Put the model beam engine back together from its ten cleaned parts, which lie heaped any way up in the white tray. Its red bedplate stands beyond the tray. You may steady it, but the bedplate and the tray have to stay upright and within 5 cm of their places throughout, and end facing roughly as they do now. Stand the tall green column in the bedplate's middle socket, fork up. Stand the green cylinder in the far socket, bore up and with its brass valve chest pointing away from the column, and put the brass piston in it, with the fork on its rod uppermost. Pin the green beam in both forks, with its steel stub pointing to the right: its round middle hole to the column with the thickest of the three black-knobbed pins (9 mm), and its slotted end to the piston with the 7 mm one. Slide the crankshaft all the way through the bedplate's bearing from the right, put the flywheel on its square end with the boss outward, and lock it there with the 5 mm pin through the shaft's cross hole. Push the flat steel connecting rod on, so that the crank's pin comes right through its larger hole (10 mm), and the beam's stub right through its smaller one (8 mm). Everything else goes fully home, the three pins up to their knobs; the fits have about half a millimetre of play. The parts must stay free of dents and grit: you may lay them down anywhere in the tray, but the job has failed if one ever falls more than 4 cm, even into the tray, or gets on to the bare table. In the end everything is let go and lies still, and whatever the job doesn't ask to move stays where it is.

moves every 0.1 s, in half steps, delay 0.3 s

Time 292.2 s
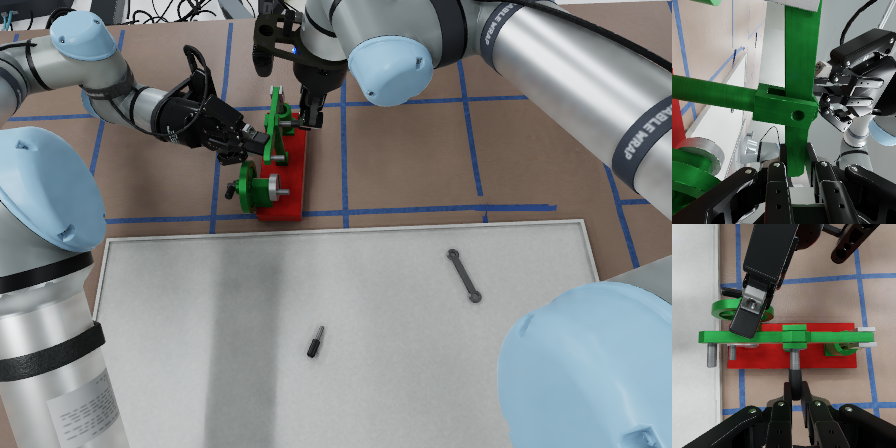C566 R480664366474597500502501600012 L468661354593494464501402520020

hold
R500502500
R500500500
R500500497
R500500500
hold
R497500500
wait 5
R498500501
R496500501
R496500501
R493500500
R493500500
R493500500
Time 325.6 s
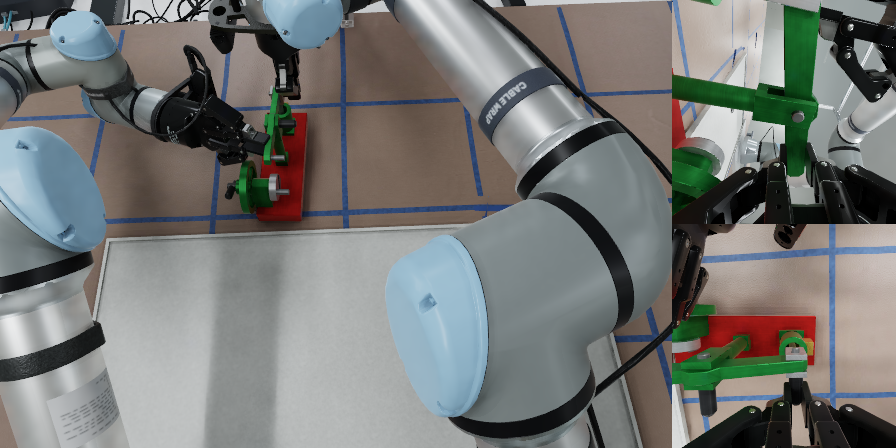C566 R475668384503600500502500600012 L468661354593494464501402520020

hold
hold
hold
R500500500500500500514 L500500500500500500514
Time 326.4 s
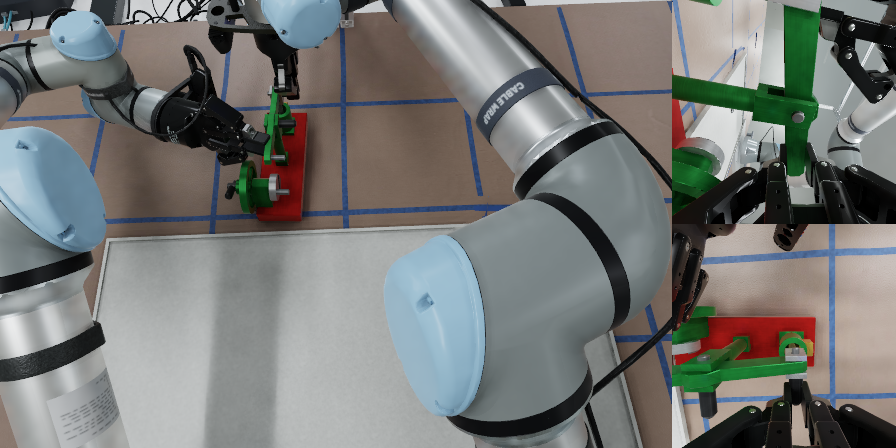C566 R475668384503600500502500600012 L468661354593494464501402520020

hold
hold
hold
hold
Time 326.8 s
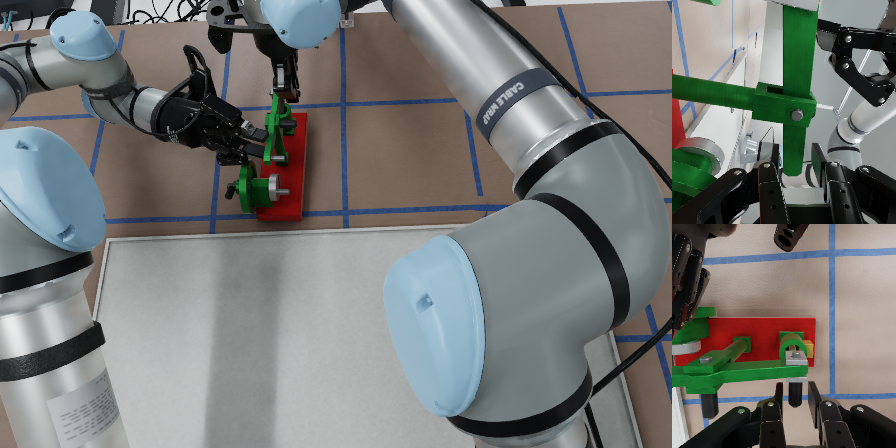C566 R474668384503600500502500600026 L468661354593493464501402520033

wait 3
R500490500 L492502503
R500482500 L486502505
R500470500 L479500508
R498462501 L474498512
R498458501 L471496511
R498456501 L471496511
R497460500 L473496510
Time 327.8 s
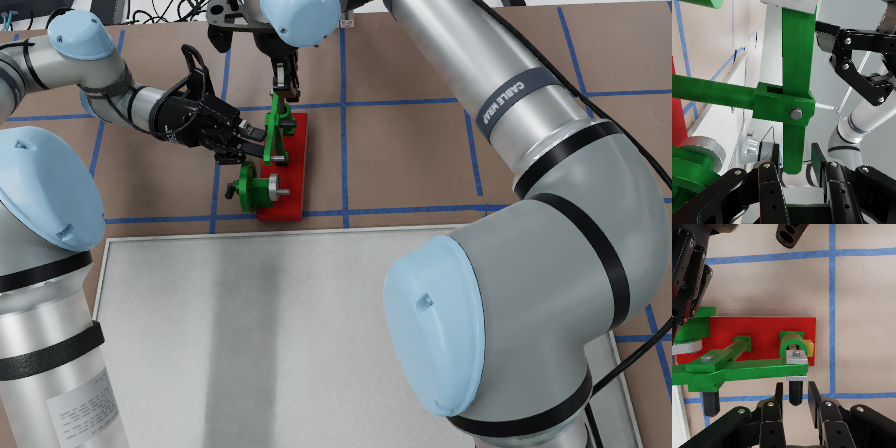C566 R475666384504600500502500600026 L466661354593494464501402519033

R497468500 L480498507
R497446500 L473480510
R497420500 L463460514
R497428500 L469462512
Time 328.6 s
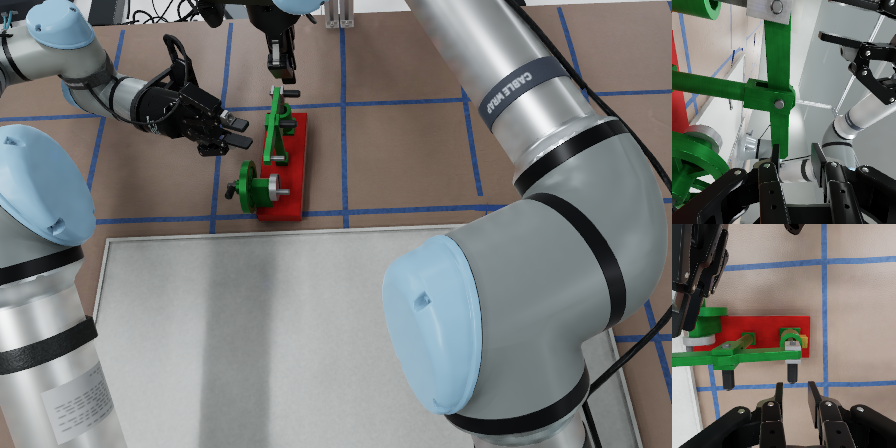C566 R474654384503600500502500600026 L459657357593493464501402520033

R497494500 L498494501
R497496500 L498496501
hold
hold
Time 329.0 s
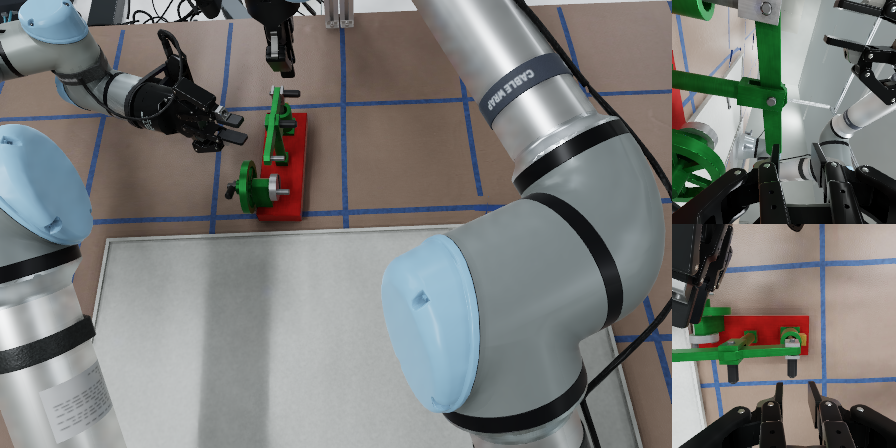C566 R474652384503600500502500600026 L458656357593493464501402520033

hold
hold
hold
R506504498497502500500
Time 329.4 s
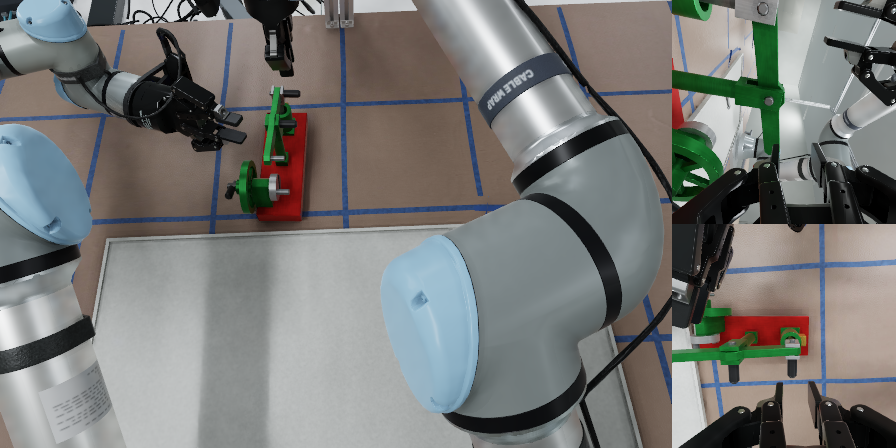C566 R474652384503600500502500600026 L458655357593493464501402520033

R521510495496508498500
R541520488492518496500
R570534477490530493500
R597542464487544489500
R622554447482554486500
R647566426480564482500
R665576403478572479500
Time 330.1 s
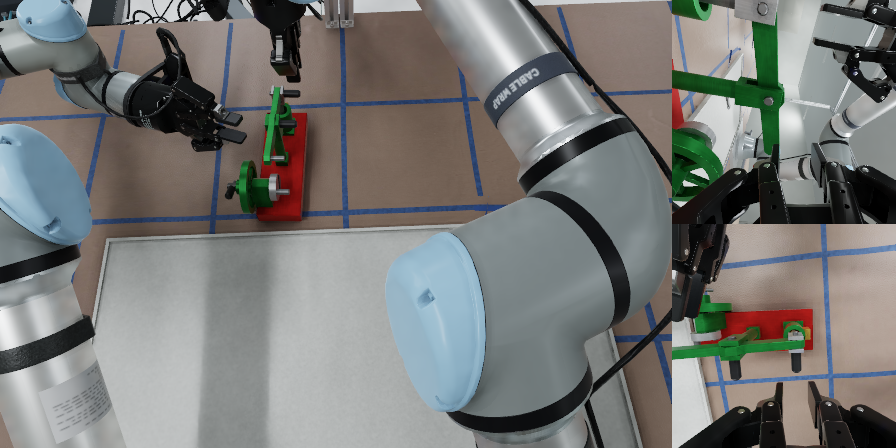C566 R479655382505600496510503599026 L458655357593494464501402520033

R679582379477578475500
R688586354476582473500
R691588330475584469500
R645566363482564476500
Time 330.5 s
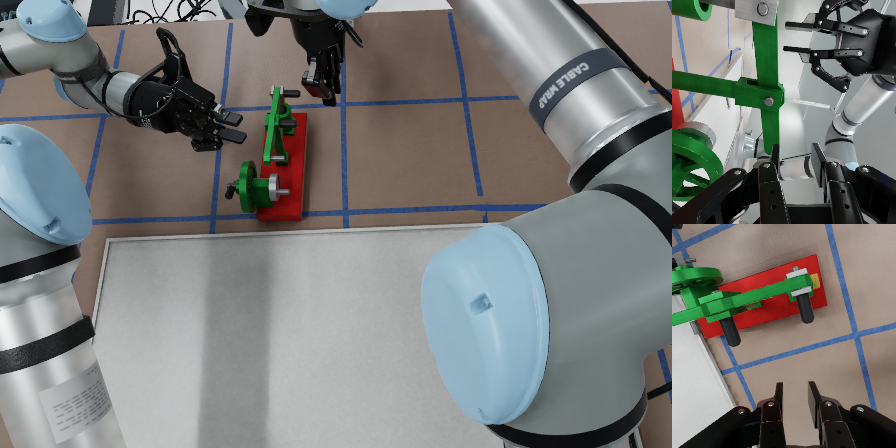C566 R500665371511598483541511591026 L458655357593494464501402520033

R640564349481564474500
R637562337483562473500
R640564318482566471500
R638562305481566470500
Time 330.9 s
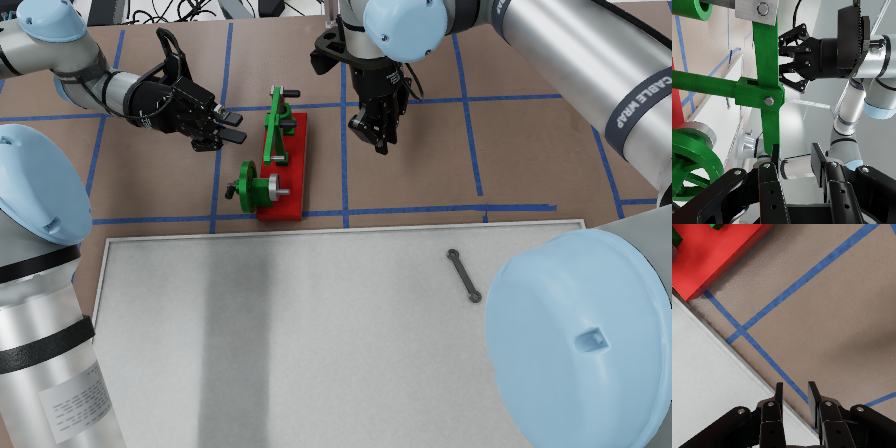C566 R517674355515595472565512575026 L458655357593494464501402520033

R626558306482562471500
R607548320483554473500
R585538348486544478500
R560528385490532483500
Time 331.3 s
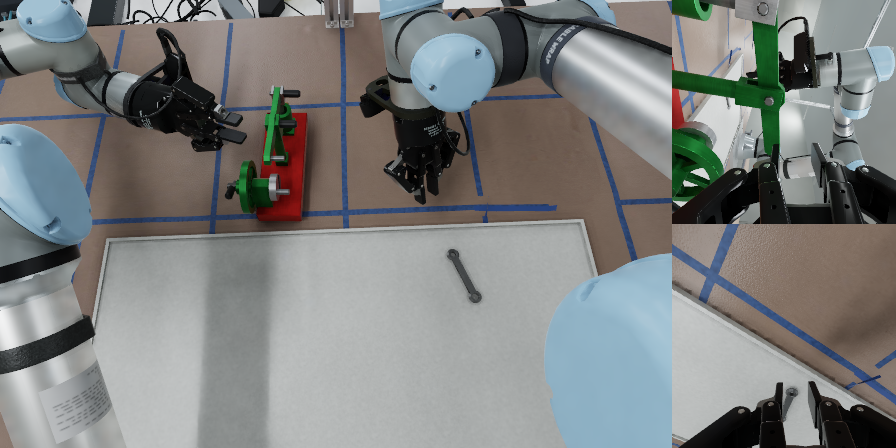C566 R535683331517590459586507551026 L458655357593494464501402520033

R539516425495520489500
R523508456497512492500
R514504478499506496500
R507500490
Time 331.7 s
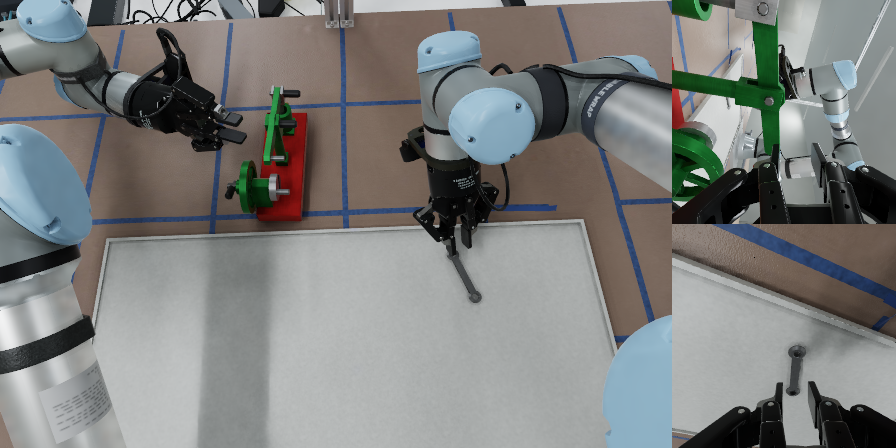C566 R543686317517586452592503538026 L458655357593494464501402520033

R504500495
R503498498
hold
hold
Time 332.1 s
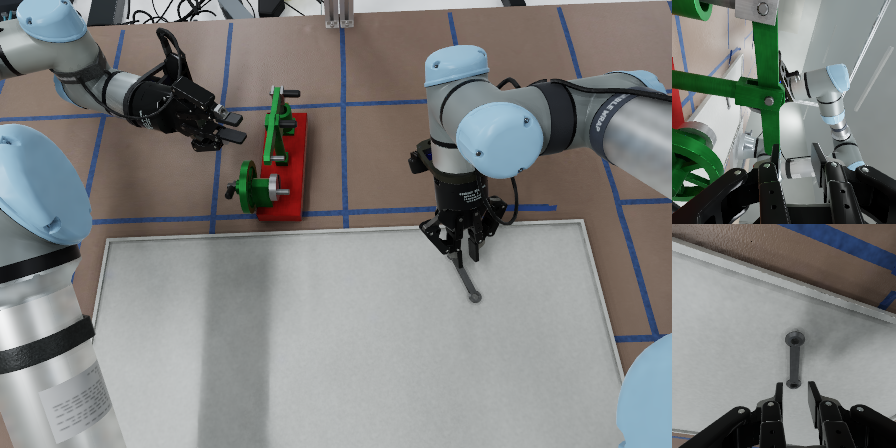C566 R545687314517586451593501536026 L458655357593494464501402520033

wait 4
R500508497
R501516492
R503522488503498500500
R504524485
R504524485
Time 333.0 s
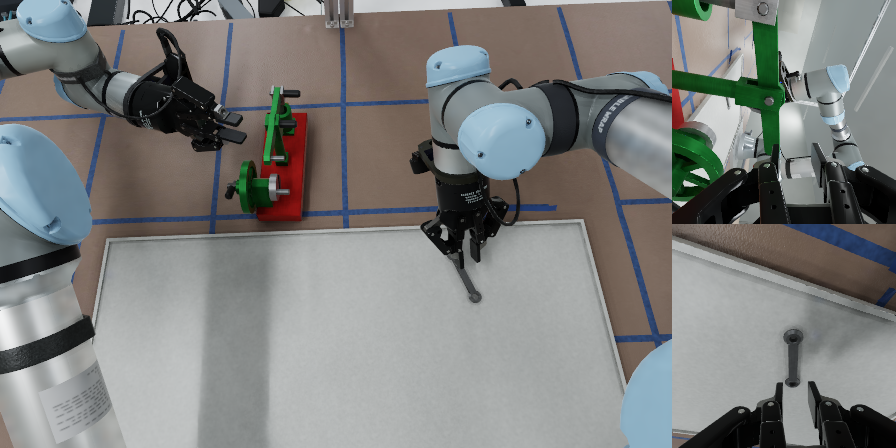C566 R545687314517586452593501536026 L458655357593494464501402520033

R505520486503498498500
R503518488
R505518489
R503516490
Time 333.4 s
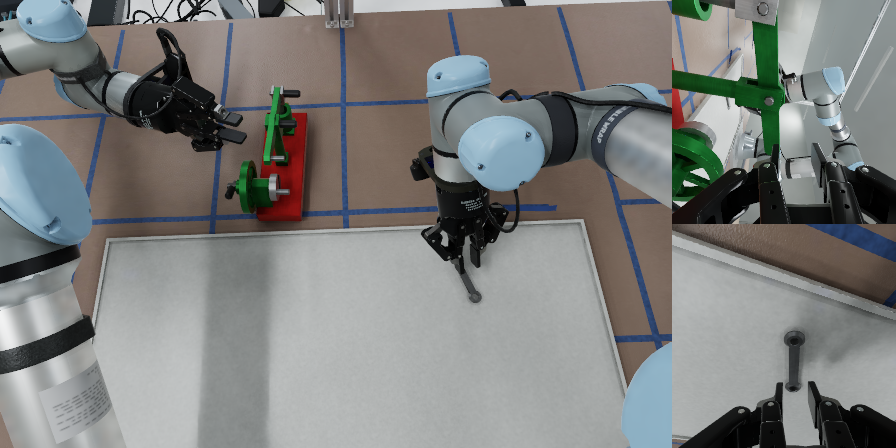C566 R546690312518586453593501536026 L458655357593494464501402520033

R503516490
R501514492
R501514492
R501514492
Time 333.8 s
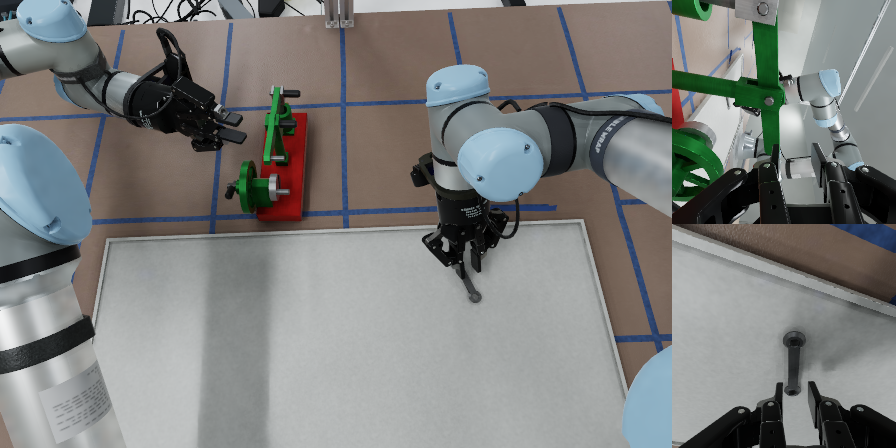C566 R546692311519587453593500537026 L458655357593494464501402520033

R501512492
R501512494
R501512494
R501512494
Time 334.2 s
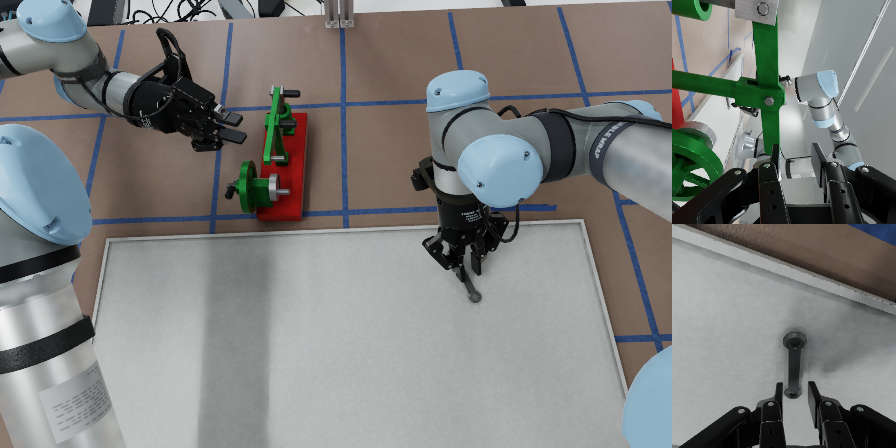C566 R546693310519587454593500537026 L458655357593494464501402520033

R501510494
R501510494
R501510494
R501510494
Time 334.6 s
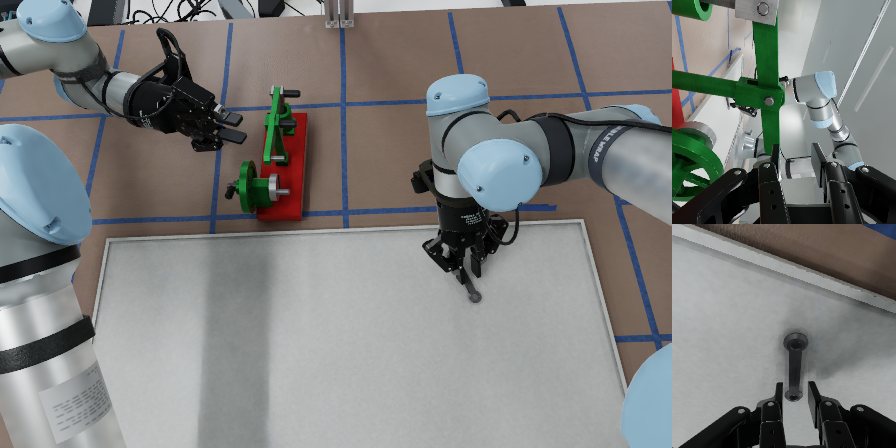C566 R546694310519587454593500537026 L458655357593494464501402520033

R501510494
R501510494
R503510493
R502510496
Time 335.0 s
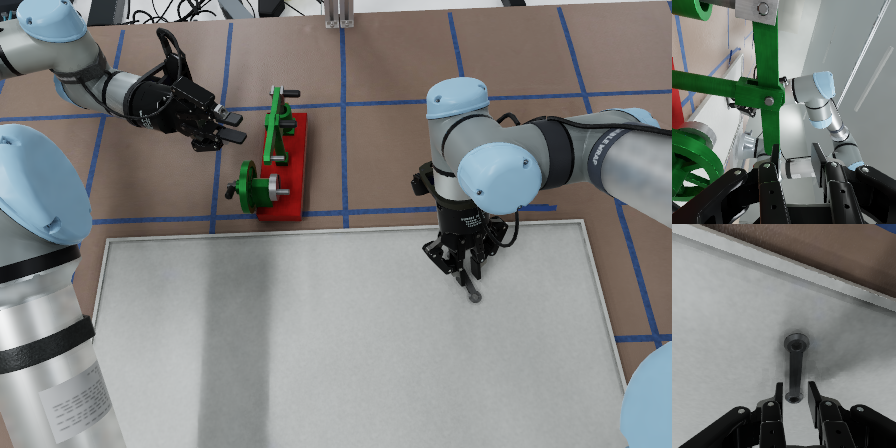C566 R547695309519587454593500537026 L458655357593494464501402520033

R502508496
R500506497
R500504497
R500504497
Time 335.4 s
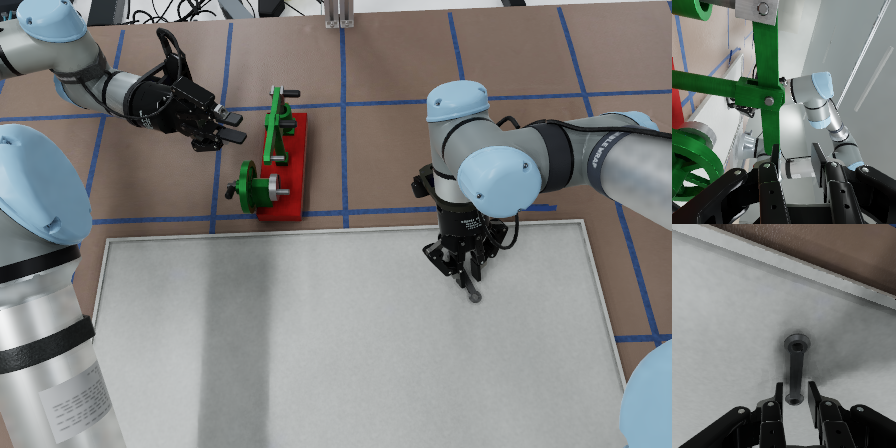C566 R547696309519587454593500537026 L458655357593494464501402520033

hold
hold
hold
hold
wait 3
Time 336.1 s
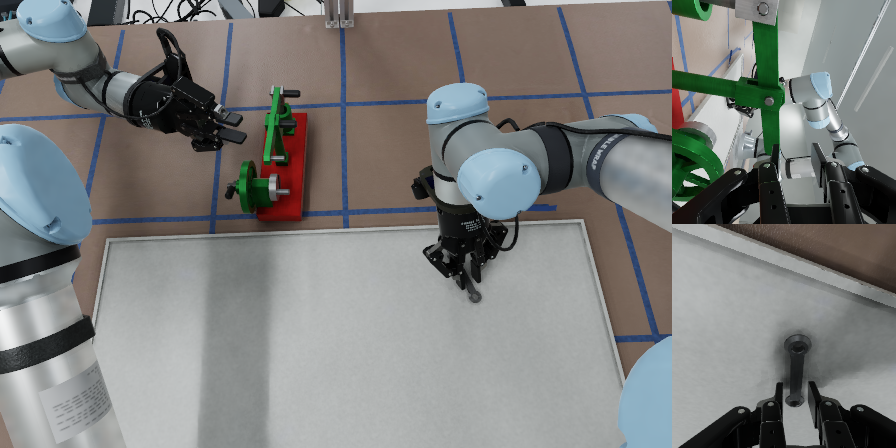C566 R547696308519586453593500537026 L458655357593494464501402520033

R501498502500500500474
R501498502500500500474
R500498500500500500474
hold
R498498501500500500485
R498498501501500502490
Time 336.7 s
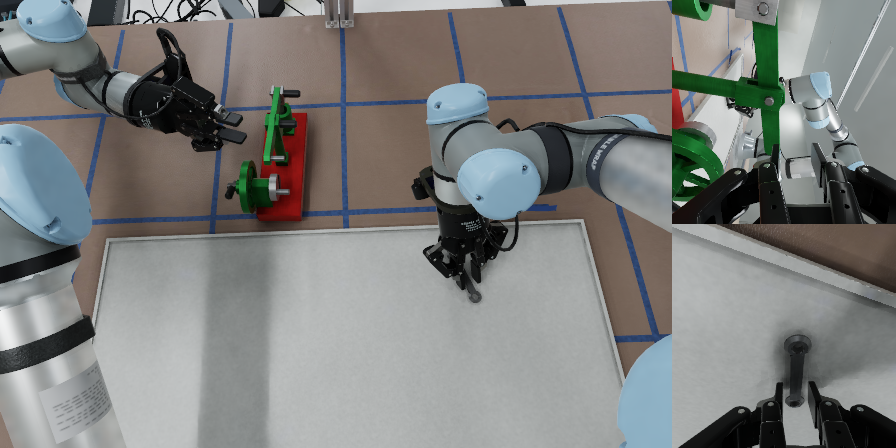C566 R547696308519586453593500537015 L458655357593494464501402520033

R498500501501500502490
R500500503501500502490
hold
hold
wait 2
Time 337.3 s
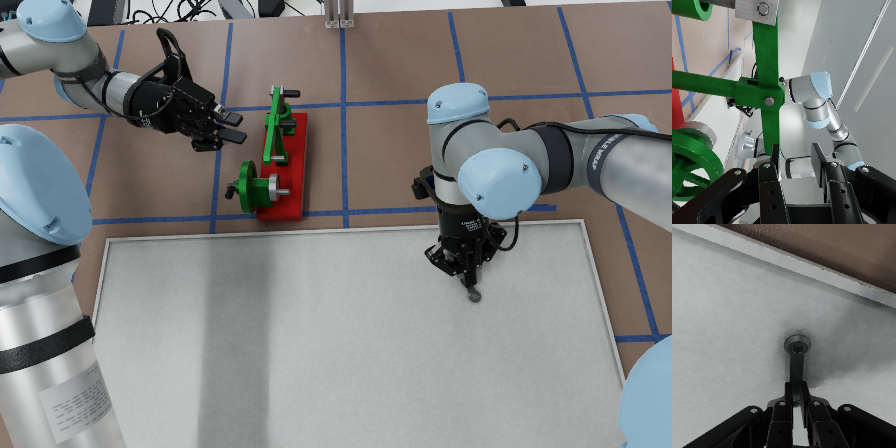C566 R547696308518587454593500537010 L458655357593494464501402520033

R500490497
R499478498
R494452502
R486430505501498502490
R462404520507494510490
R439388532510488517490
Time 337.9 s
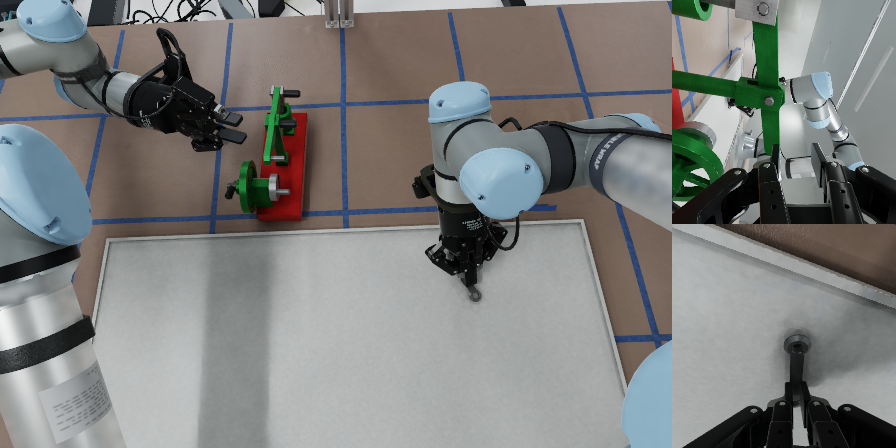C566 R547694308518587454593500537010 L458655357593494464501402520033

R444408528509490516490
R456434522507492513490
R473462514505494506490
R486480508
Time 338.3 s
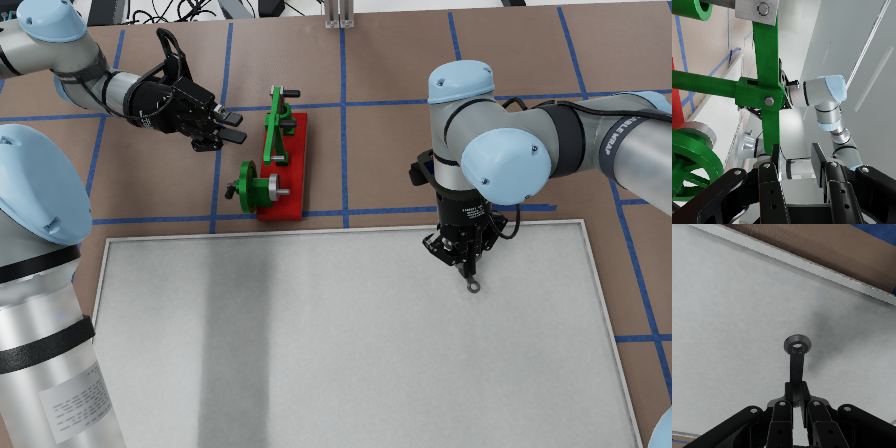C566 R542683311515589457592504540010 L458655357593494464501402520033

R492490503
R497494502
R498496501
hold
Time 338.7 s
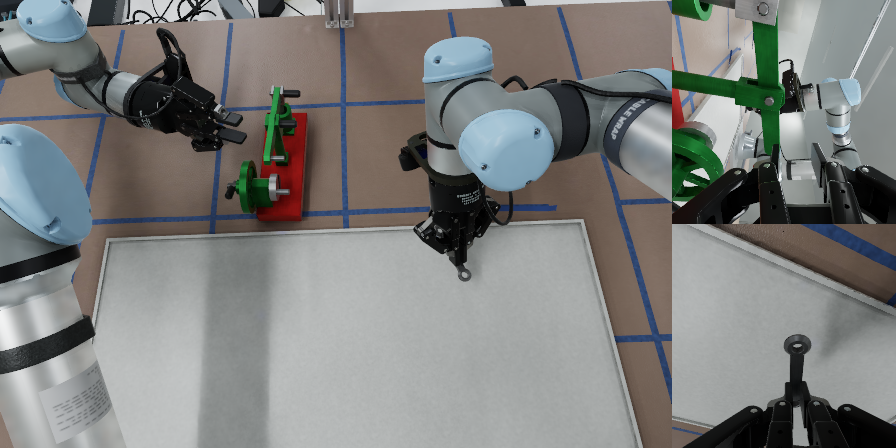C566 R539679312514590458591505541010 L458655357593494464501402520033

hold
hold
hold
R494506502501500504490
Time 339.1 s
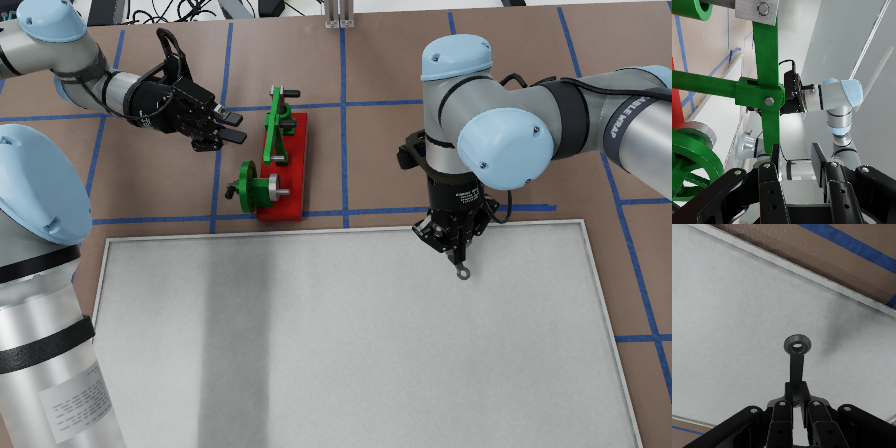C566 R539679312514590459591505542010 L458655357593494464501402520033

R474516512502496516490
R444528525505490531490
R412542542509484550490
R378552561516476570490
R350552579525466586490
R326544594534458599490
R311528604546450608490
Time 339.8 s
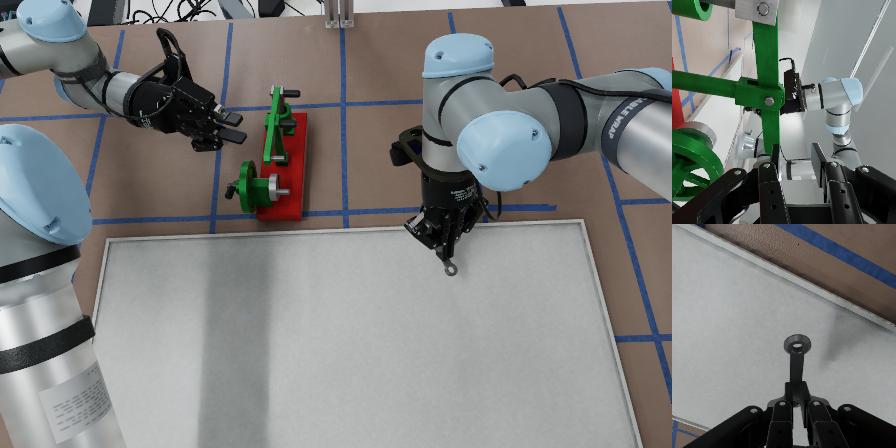C566 R529683317499593463585520548010 L458655357593494464501402520033

R308506609558444611490
R312484608567442614490
R326460601575442611490
R345442590579444603490
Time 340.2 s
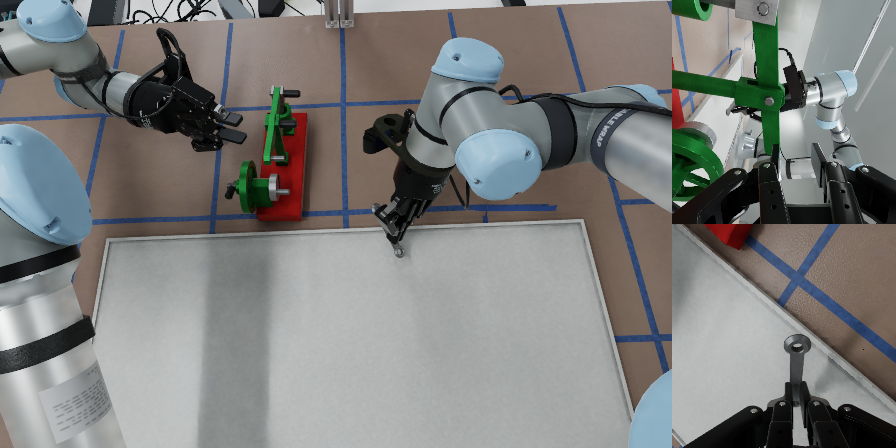C566 R507687330464590475560542568010 L458655357593494464501402520033

R369430572579448593490
R395428556575456579490
R420434540564464565490
R446448524547474548490
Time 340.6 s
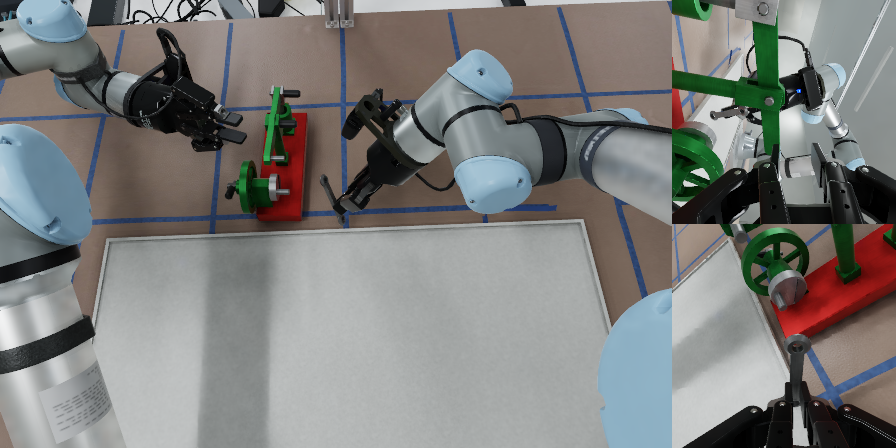C566 R489682340435575488527538589010 L458655357593494464501402520033

R468466513532484531490
R482482506518490519490
R492492503509496509490
R497500500504498505490
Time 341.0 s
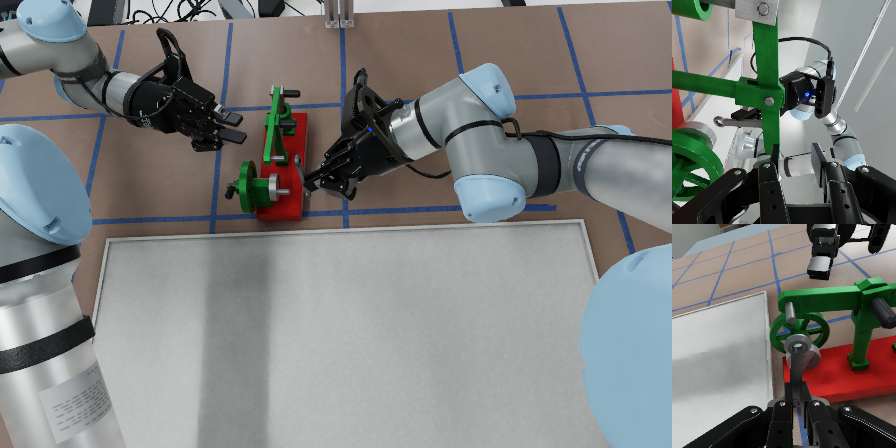C566 R480674345419558494506518598010 L458655357593494464501402520033

R500502500
hold
hold
hold
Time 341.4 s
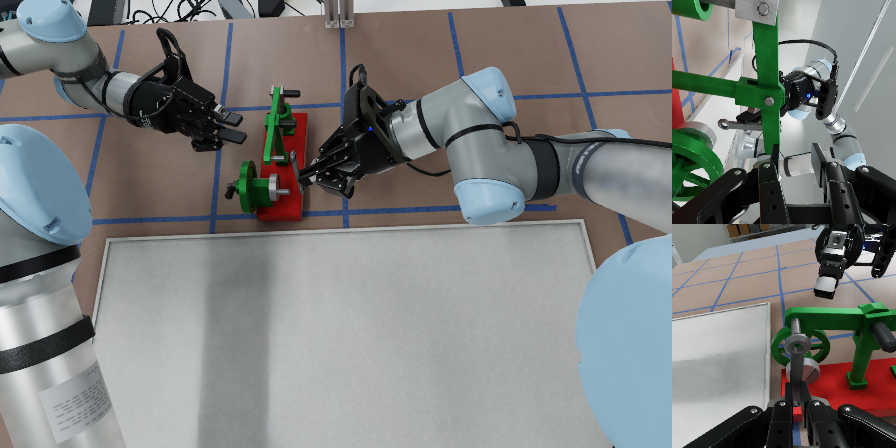C566 R479673345417555495503514599010 L458655357593494464501402520033

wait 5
L500500497
L502500489502504503500
L506500478505510506500
L509498461510516510500
L513496446513522515500
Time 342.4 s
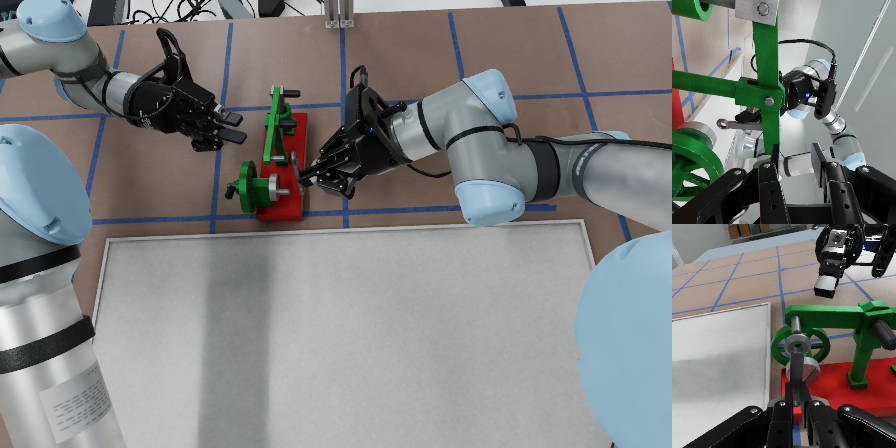C566 R479673345417555495503514599010 L458656357593494464501402520033

L514500433517526520500
L515504422522530526500
L512510415523534532500
L511518409528536539500
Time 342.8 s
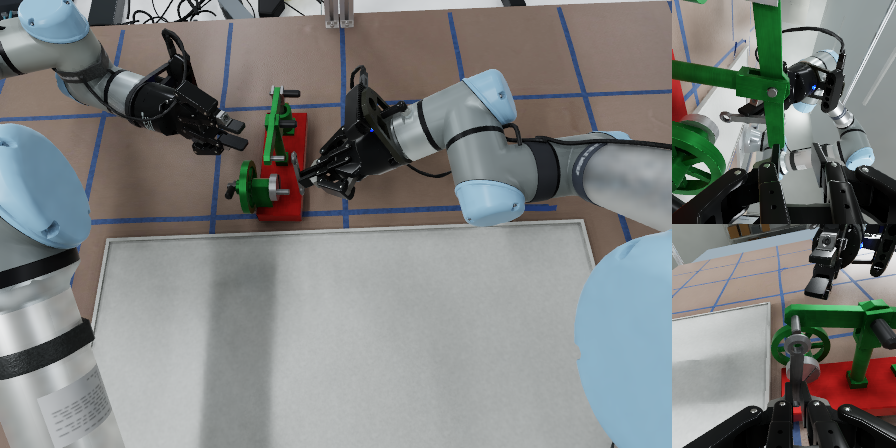C566 R479673345417555495503515599010 L460656351590501456508401515033

L505524408531536547500
L500530411536536553500
L494534416540532560500
L488538425544530564500
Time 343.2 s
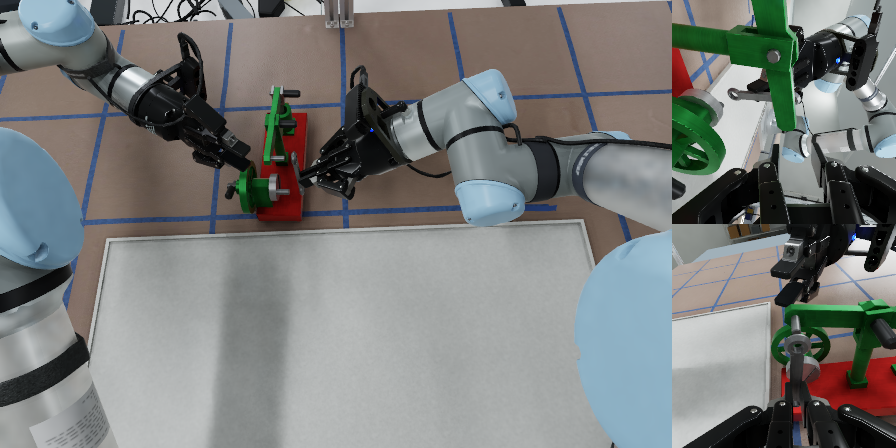C566 R479673345417555495503515599010 L461658340581519444524403502033

L482538437548524567500
L475538449550518570500
L471532464554512572500
L468524476556504571500
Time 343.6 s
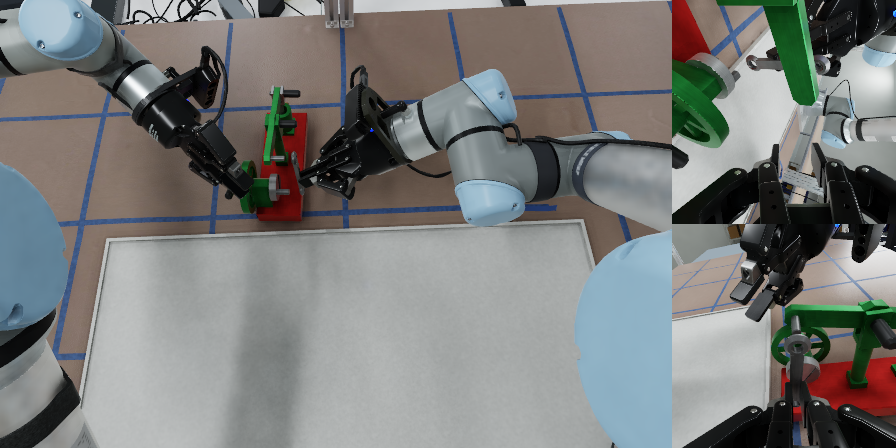C566 R479673345417555495503514599010 L460662332566545440544412483033

L465516489559498568500
L462504498561490564500
L462494505563486560500
L464482511563482556500
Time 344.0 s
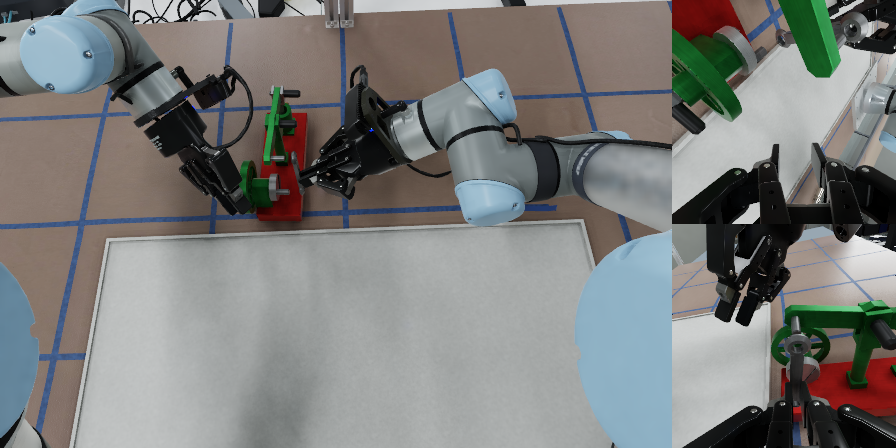C566 R479673345417555495503514599010 L457666327546574450566434463033

L465472513562478549500
L469464515558476542500
L471460514555476535500
L474458512548478529500
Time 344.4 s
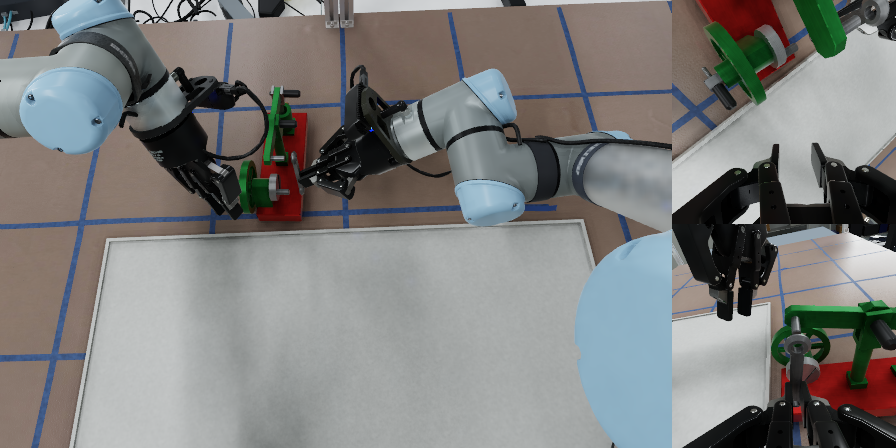C566 R479673345417555495503514599010 L452666328525594478583467454033

L477460509544480523500
L483466507534484517500
L488474504525488511500
L492482503516492508500
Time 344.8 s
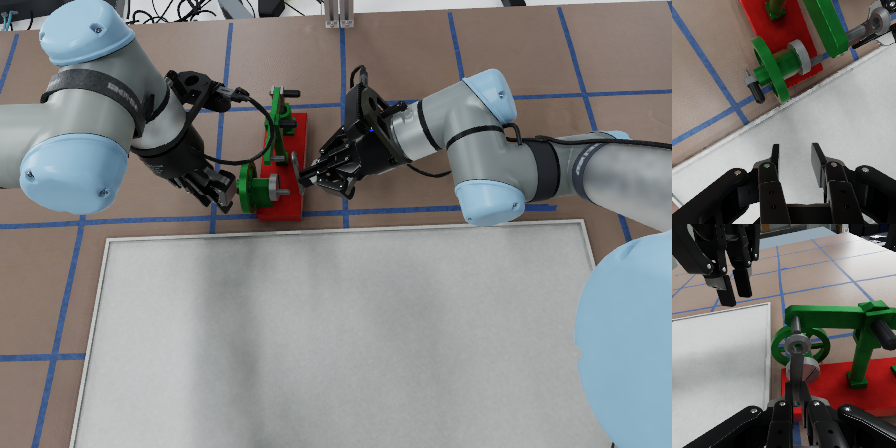C566 R479673345417555495503514599010 L449662330514599497589486457033

L496488501510494503500
L498494501504496502500
L498496501
hold
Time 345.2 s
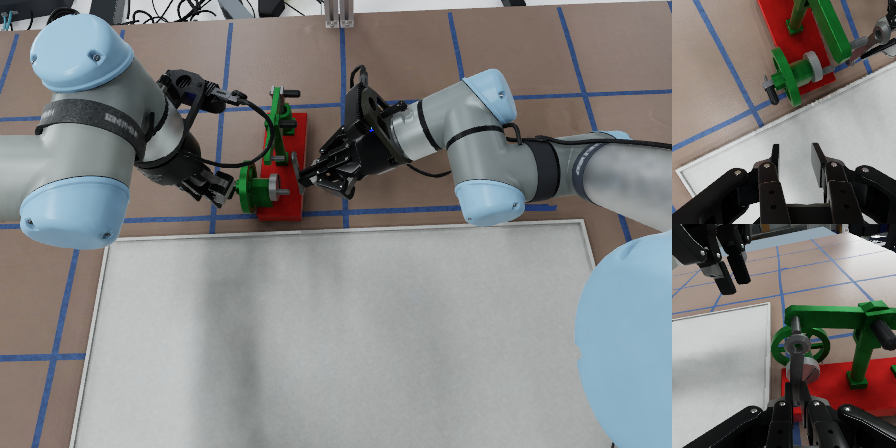C566 R479673345417555495503514599010 L448659330509599508592495460033

hold
hold
L501502502503500500500
L506510505506500501500
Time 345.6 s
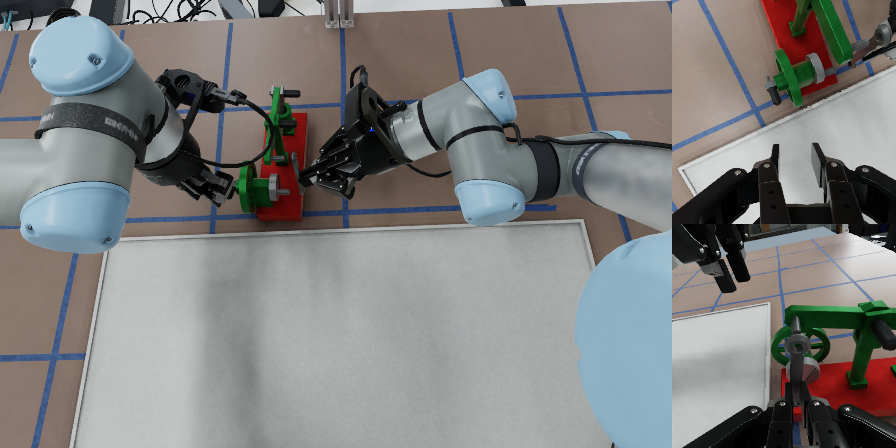C566 R479673345417555495503514599010 L447658330509599509592495461033

L514522509510496503500
L522536514514494505500
L531550519520490508500
L542560521525486507500
L550568521532482507500
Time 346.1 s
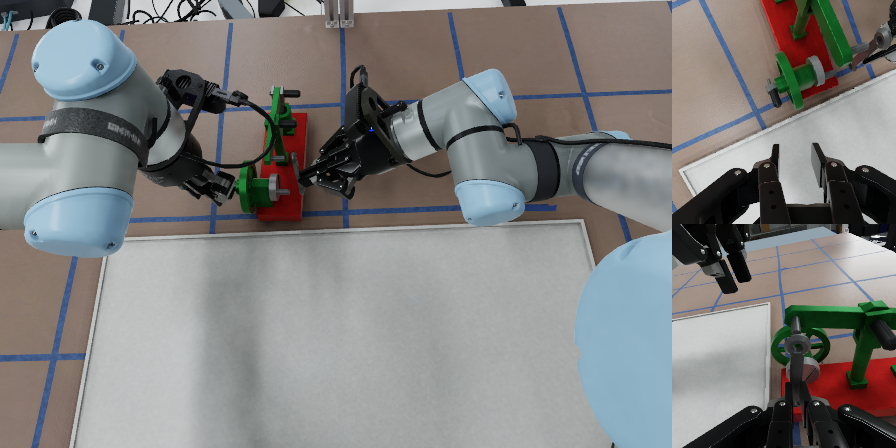C566 R479673345417555495503514599010 L448659331508599512592497462033

L558570515538480505500
L563568509541478502500
L566564499543476498500
L569556490545476494500
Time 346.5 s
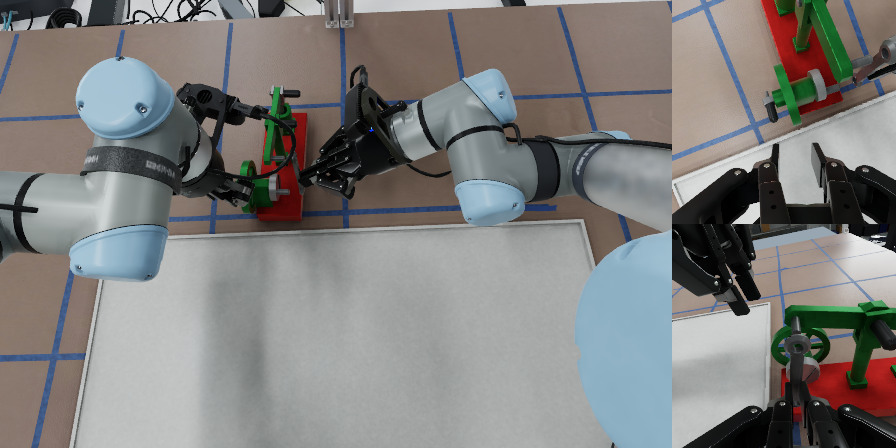C566 R479673345417555495503514599010 L453666334504597524595504468033

L566546479546474492500
L565536470546474489500
L559526462544476486500
L553518457541478485500
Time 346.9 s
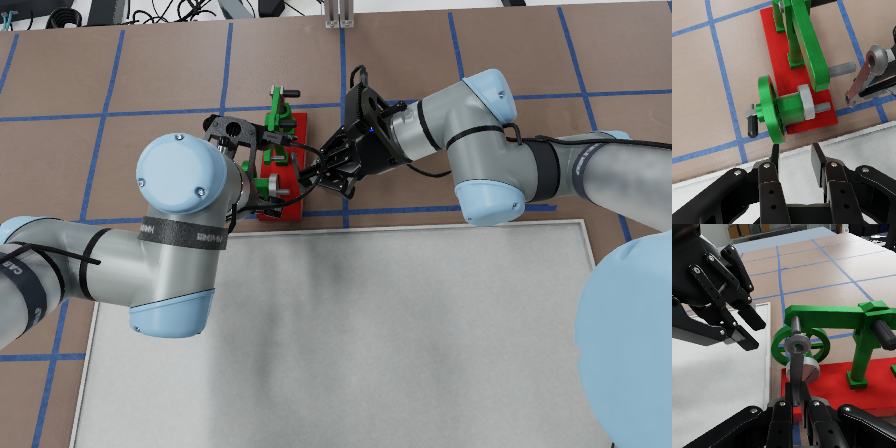C566 R479673345417555495503514599010 L461674334501591542597509479033

L545510453537480483500
L536506454533484484500
L528502460527486486500
L519502469519490489500
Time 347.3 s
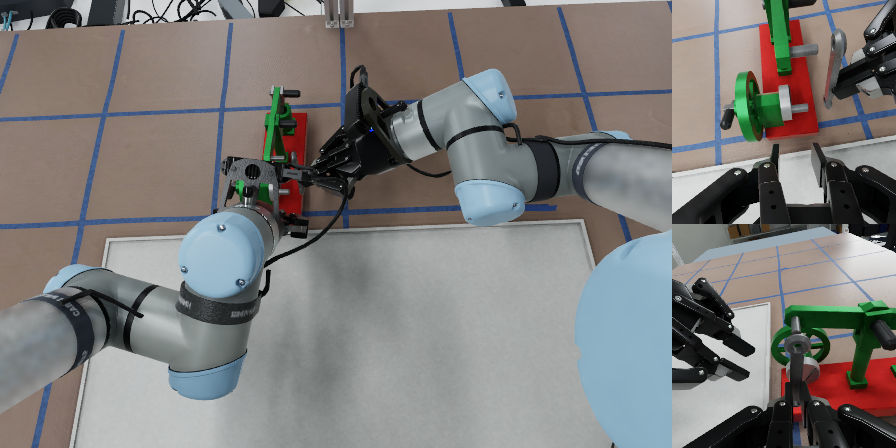C566 R479673345417555495503514599010 L469676330501582558599506490033

L512502479511494492500
L506504488505498496500
L503504493
L502504496
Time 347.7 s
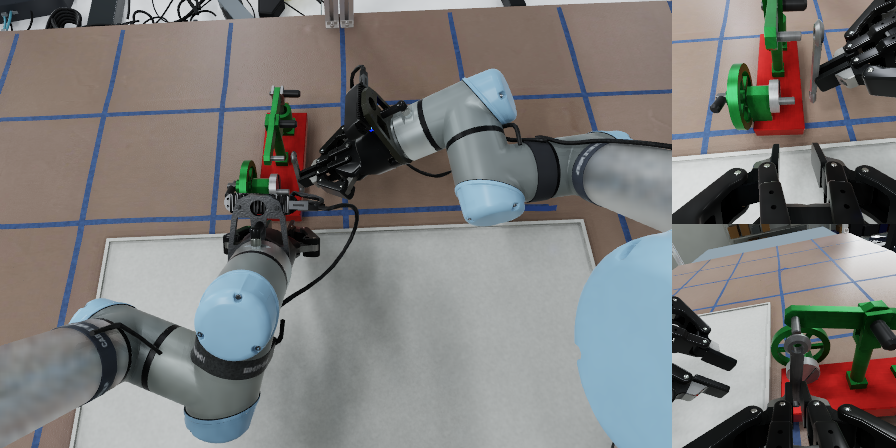C566 R479673345417555495503514599010 L472676325502574567600501496033

L500504497
L500504497
hold
hold
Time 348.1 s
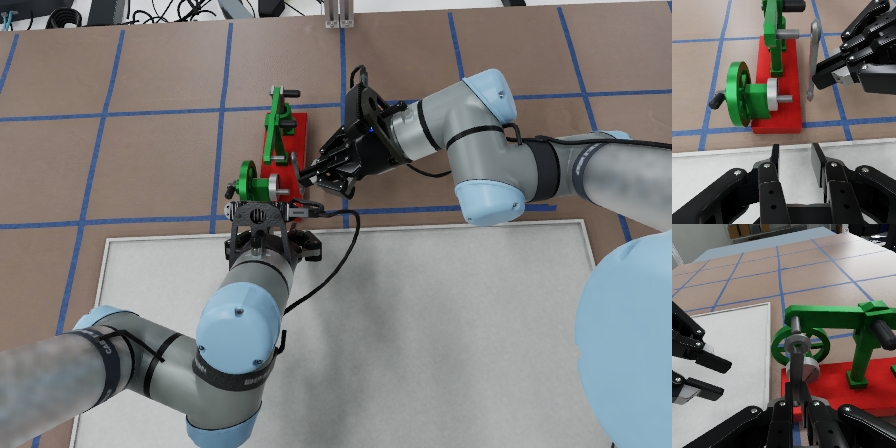C566 R479673345417555495503514599010 L472676325502574567600500496033

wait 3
R497500500
R496502501
R493502500
R493502500
R491502501
R494502502
R493502500
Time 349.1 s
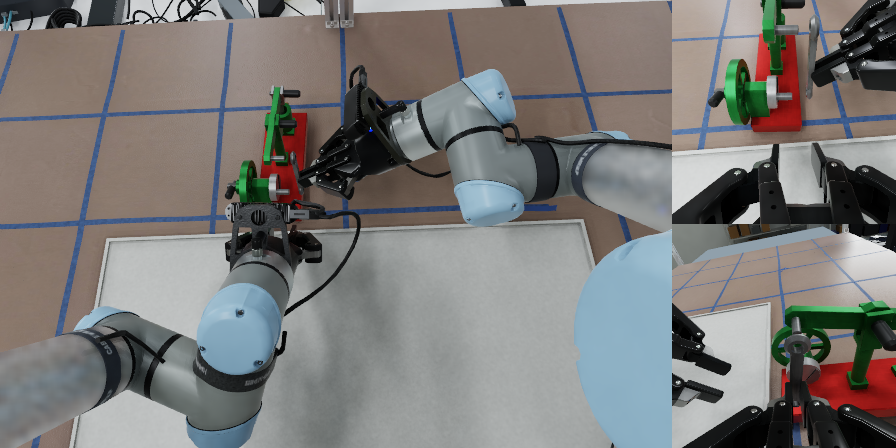C566 R478673345417555495503514599010 L472677324502574567600501496033

R493502500
R493502500
R493500500
R491500501
